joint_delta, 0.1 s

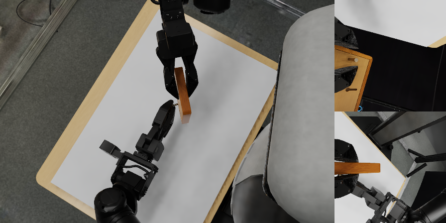R joints -24 -45 39 -113 0 7 94, 262 -89 308, -46 50 -73, 76 65 -3, 21. L joints -12 14 -23 -61 77 67 -30, 283 -75 169, 7 -99 -14, 25 -12 96, 35. Camera 203 89 1025, 10 -16 -98, -86 -50 0

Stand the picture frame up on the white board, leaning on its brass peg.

R500499499503500500501479 L512527516472520522508526
